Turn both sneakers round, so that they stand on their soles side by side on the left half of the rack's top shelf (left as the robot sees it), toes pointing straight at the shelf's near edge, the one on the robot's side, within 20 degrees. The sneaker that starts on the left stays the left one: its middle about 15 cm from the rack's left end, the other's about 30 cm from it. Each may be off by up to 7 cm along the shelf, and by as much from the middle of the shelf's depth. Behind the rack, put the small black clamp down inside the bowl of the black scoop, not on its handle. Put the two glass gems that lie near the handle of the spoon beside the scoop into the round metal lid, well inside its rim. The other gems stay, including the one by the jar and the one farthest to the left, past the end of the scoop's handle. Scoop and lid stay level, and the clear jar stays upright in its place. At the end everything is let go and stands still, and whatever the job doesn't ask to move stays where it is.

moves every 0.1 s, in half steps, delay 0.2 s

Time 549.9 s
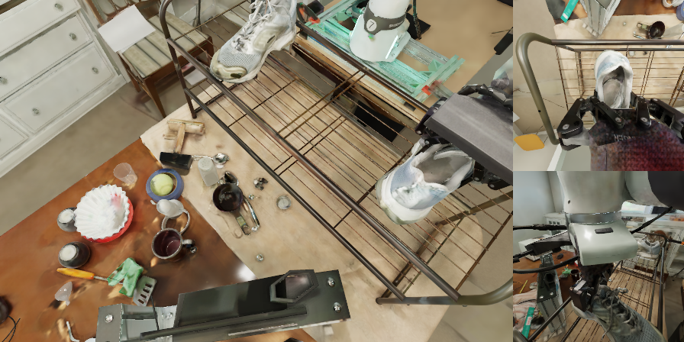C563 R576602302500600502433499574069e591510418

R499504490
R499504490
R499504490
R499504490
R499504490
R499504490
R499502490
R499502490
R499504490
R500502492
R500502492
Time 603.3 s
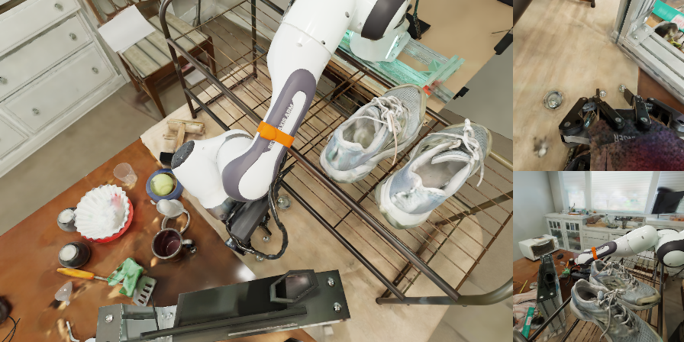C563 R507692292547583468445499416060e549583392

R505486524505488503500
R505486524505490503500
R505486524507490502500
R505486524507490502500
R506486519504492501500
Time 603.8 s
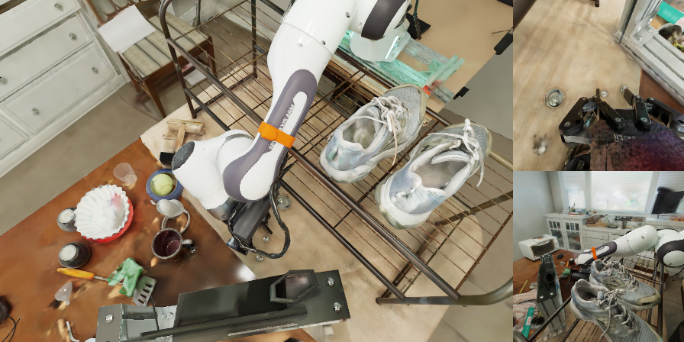C563 R507692293547583470448499415060e549583392

R506490513
R505496511
R504500507
R504502505
hold
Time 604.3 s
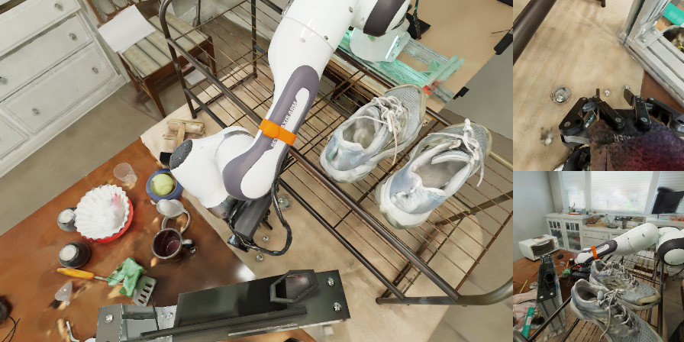C563 R508690295548584473451500413060e549581392

hold
R499502496
R496500495
R496500495
R496500495
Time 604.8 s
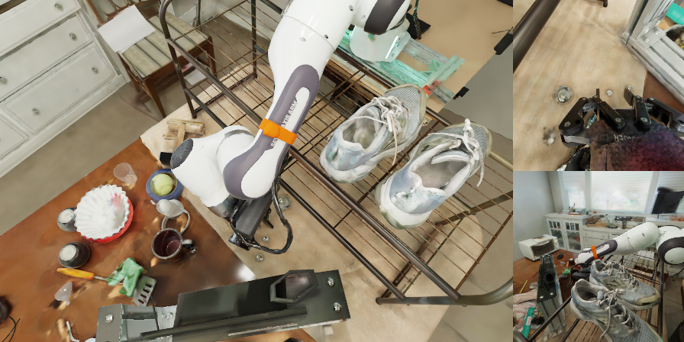C563 R508690296548584474452501412060e549580392

R496502495
R496502495
R496502495
R496502495
R496502495
R496502495
R496502495
R497502497
R497504497
R499504498
R499504498
R504512499500500500480
R508518498500498500480
R512522498501498502483
R513524496501498502494
R513520496
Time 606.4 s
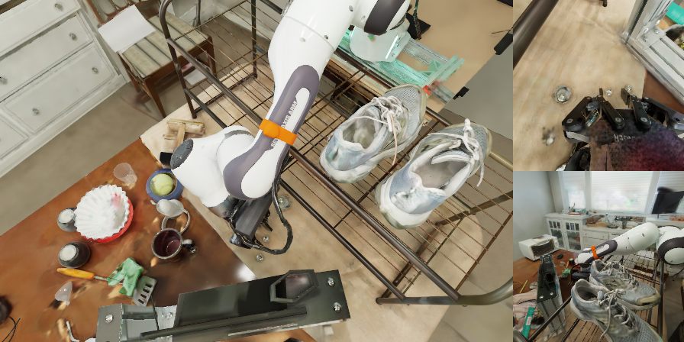C563 R508691296548584474452501412043e549580391

R511520497
R510520497500496500500
R506516498
R503512497
R504506499
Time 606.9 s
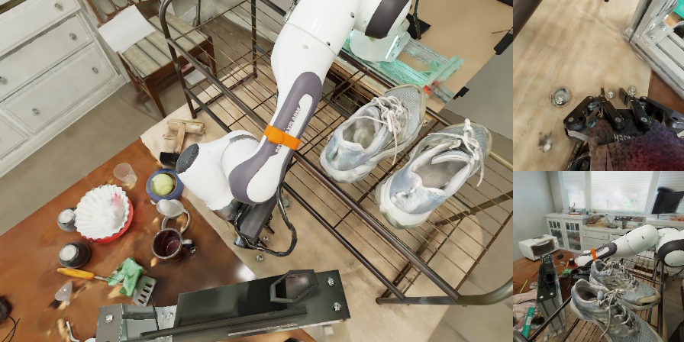C563 R510694296548584475452501412040e550582391

R504502499
hold
hold
hold
R502502501
hold
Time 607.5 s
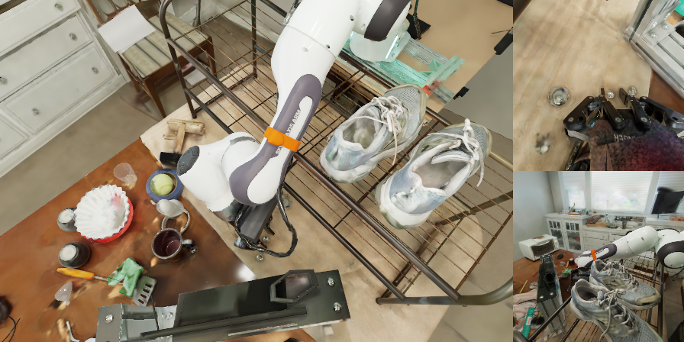C563 R510695295548584475452500412040e550583391

hold
hold
hold
hold
hold
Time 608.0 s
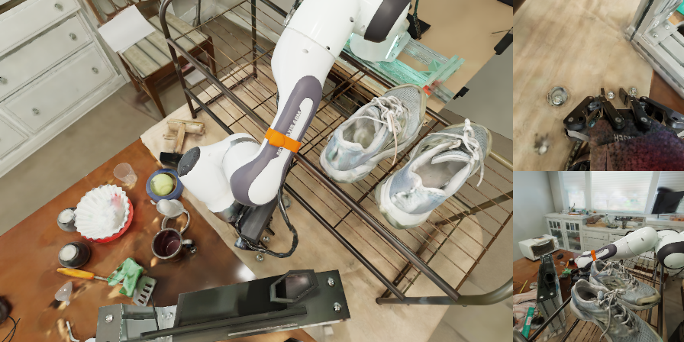C563 R510696295547584475453500412040e550584391

hold
hold
hold
hold
hold
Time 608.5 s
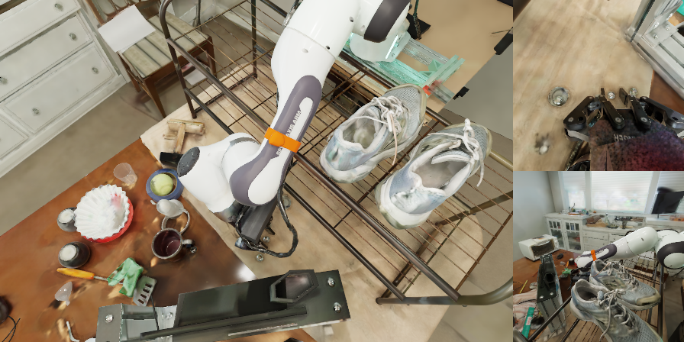C563 R510695295548584475453501411040e550584391

hold
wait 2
R502500499500500500460
R502502499500500500460
R502502499500500500462
R500502500500500500473
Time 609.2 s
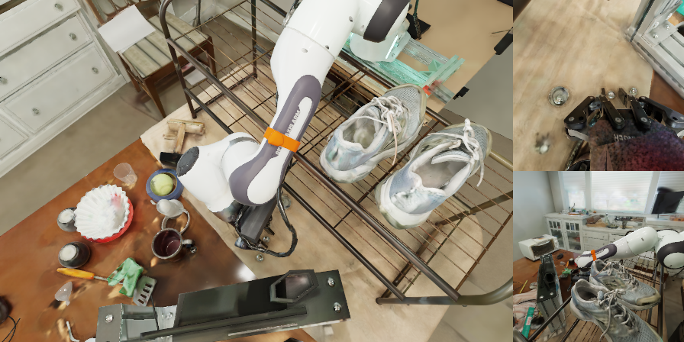C563 R510695295548584475453501412032e550584391

R500502500500500500483
R500502500500500500483
R504490505500492500483
R508478512499486498490
R512466540498468492490
R514456569496456487490
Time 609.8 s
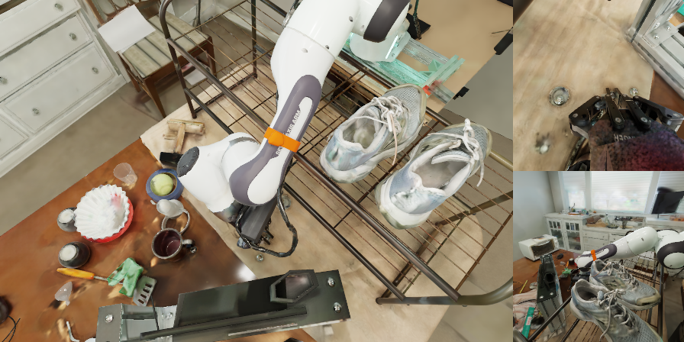C563 R511695296549584476455501411017e549584391

R514456594494448481490
R514460609494446479490
R516470602494450479490
R521478590492454481490
R521484563494464487490
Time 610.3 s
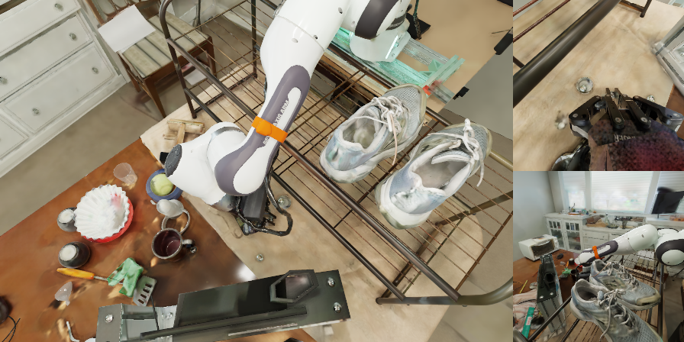C563 R513691310561579491482502402017e546584394

R518490540495474491490
R515492521496484495490
R511494507498492499490
R505494503
R504494501
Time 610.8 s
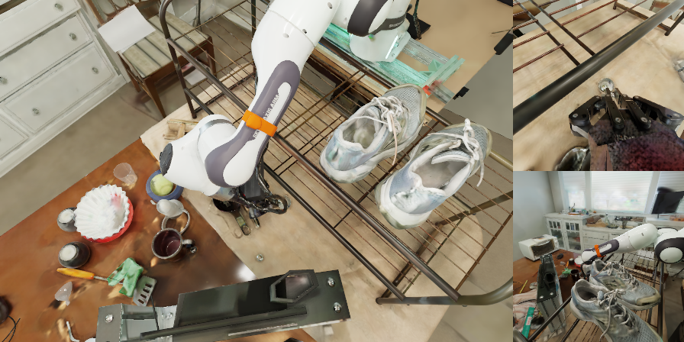C563 R516689321568573501501500400017e544584396

R504494501
R504494501
R502494501
R502494501
R502496501
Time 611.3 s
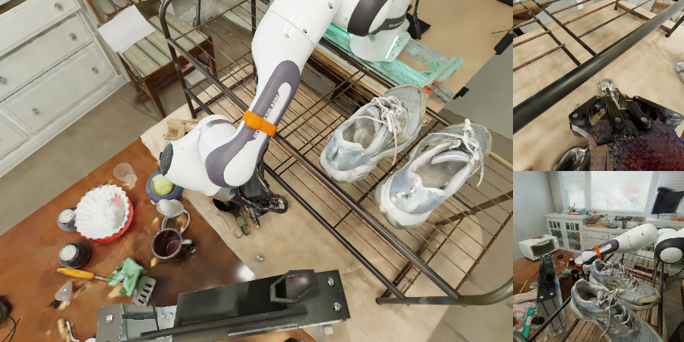C563 R516689321568573501502500400017e544583396

R502496501
R502496501
hold
hold
hold
R498504501
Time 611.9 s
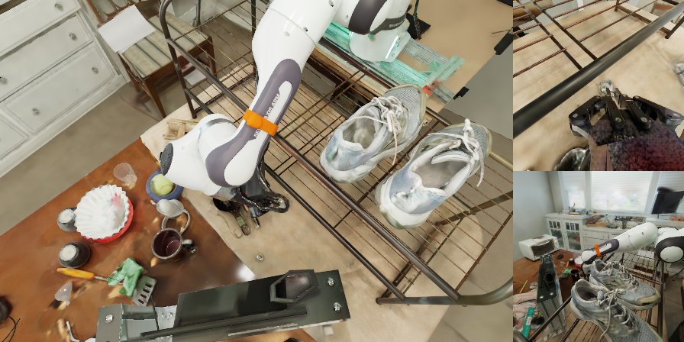C563 R517688321568573501502500400017e544582396

R498504499
R498504499
R498504499
R498502499
Re499508502
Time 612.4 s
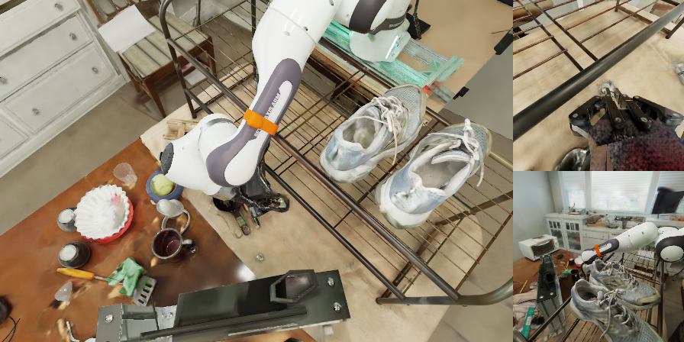C563 R517688321568573501502500400017e544582396

Re499508502
hold
hold
hold
R515502500501500498490
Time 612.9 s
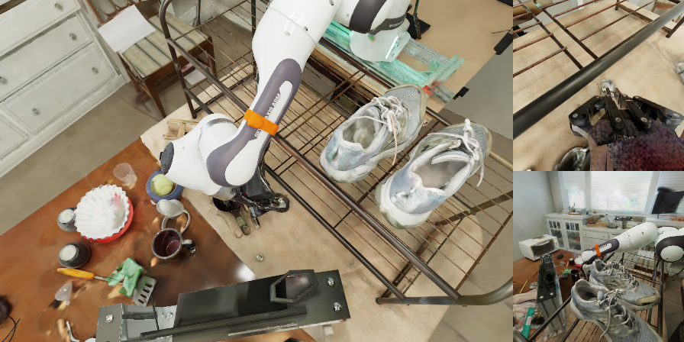C563 R516688321568574501502500400017e544582396

R525504501
R525504501
R527504500499498498490
R525502501
R523502501
R521502502
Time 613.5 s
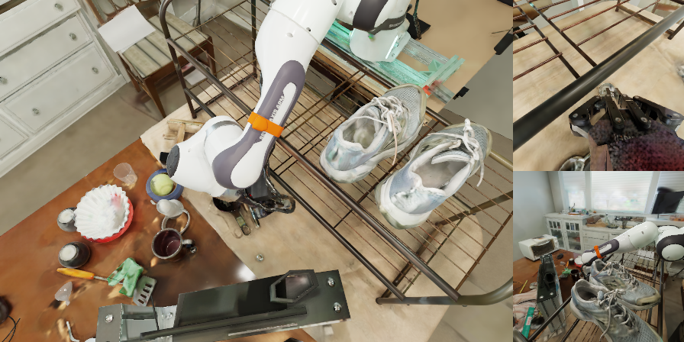C563 R520689321568573502503500400017e545580395

R518502503500500500490
R517502501
R515502502499500498490
R511500501
R506500500
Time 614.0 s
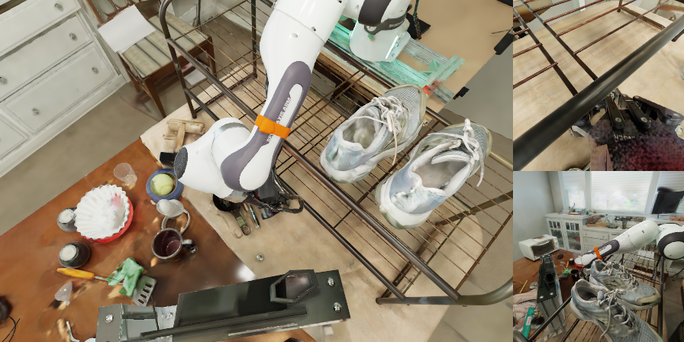C563 R524690322568573503504500400017e546577394

hold
hold
R499498496
R499498496
R499498496
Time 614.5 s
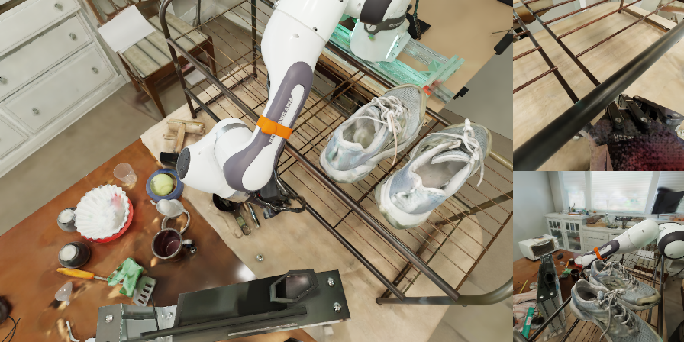C563 R525690322569573503504501400017e547576394

R499498496
hold
hold
hold
hold
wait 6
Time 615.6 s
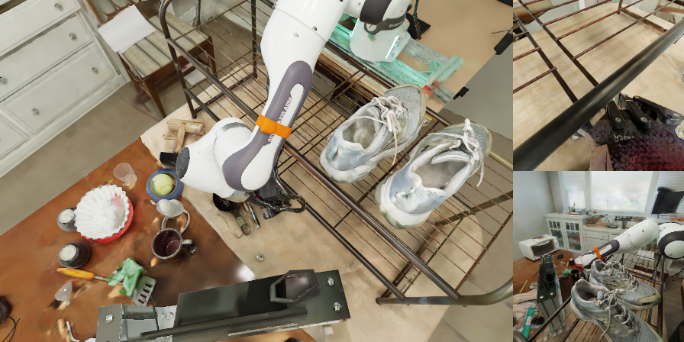C563 R525690322569572502504500400017e546576394

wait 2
R500500500500498500519
R500500500500498500519
R500500500502500499519
R500502500502500499511
R492492494501498504500
R481482487502494506500
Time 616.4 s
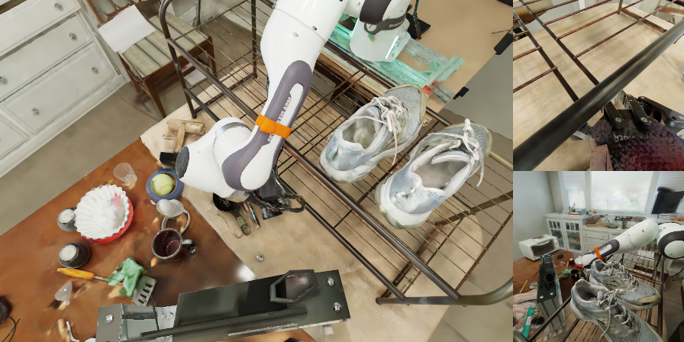C563 R525690322569572502504500400035e546576394

R449460476501490516500
R421444467502486527500
R395436469503484539500
R381436471506486546500
R375438475505488553500
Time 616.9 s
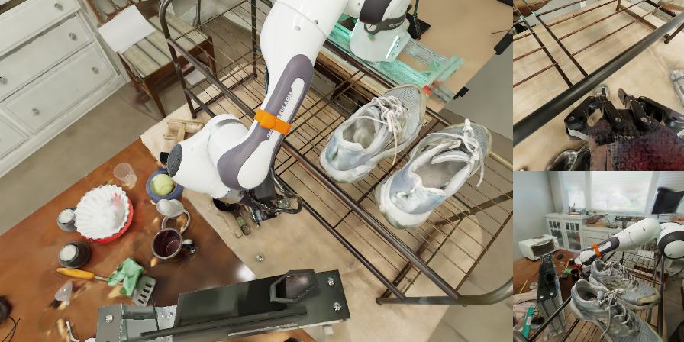C563 R518684317563577502507497400036e547576394

R374438477505490557500
R385446478504492555500
R398450479502494549500
R425464485503496537500
R443476492504498526500
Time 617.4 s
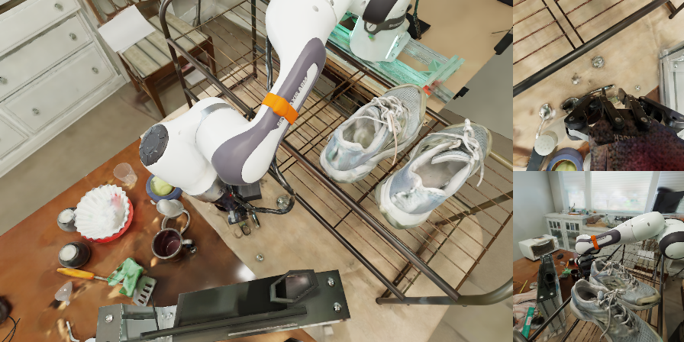C563 R495673312537593504515498401036e548574393

R465490500505500517500
R478498502505500511500
R486502502505500509500
R490502501505500509500
R490502501505500509500
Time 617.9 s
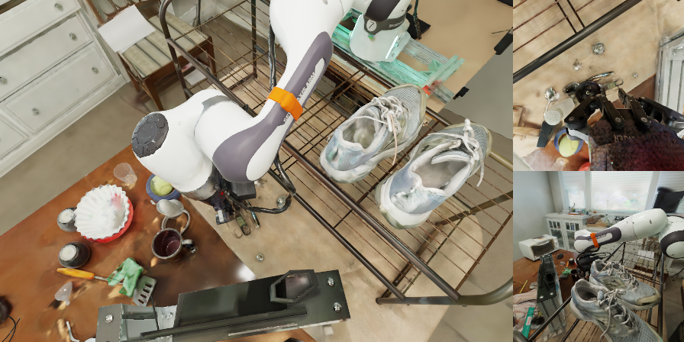C563 R488668310527596503517499401036e549572392

R492502500506500507500
R496502501506502505500
hold
R498504501
R498504501
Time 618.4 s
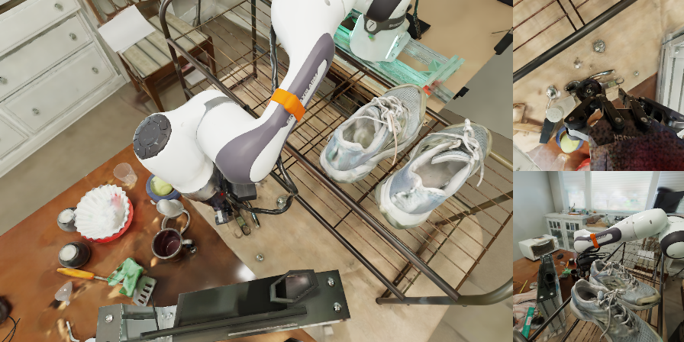C563 R487668310524597505517501401036e549572392

R498504501
R498504501
hold
hold
hold
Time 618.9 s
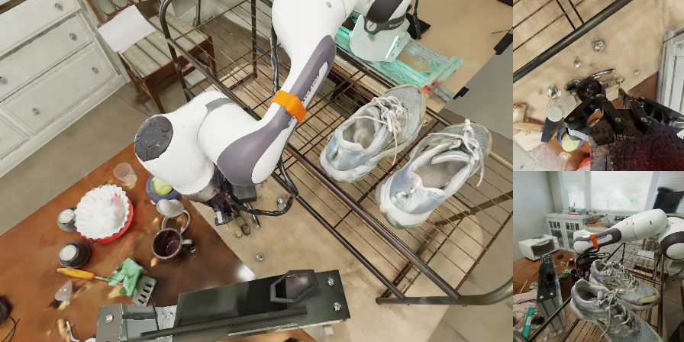C563 R486669310523597505516502401036e550572392

hold
hold
hold
hold
hold
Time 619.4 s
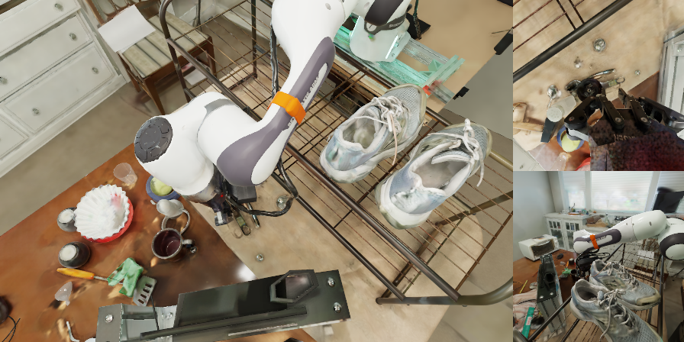C563 R486669310524597506516502401036e549573392

hold
R503500497
R503500497
hold
hold
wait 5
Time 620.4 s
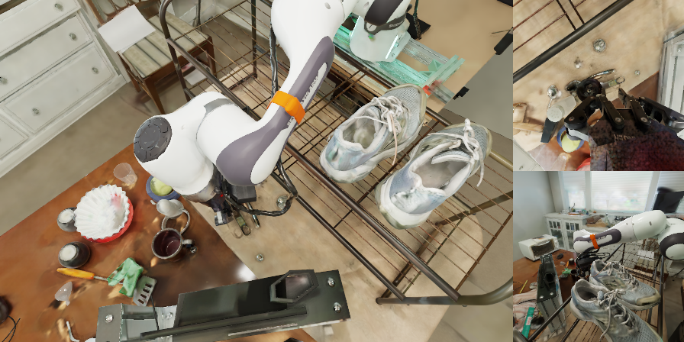C563 R487669310524597506516502401036e549573392

hold
hold
hold
hold
hold
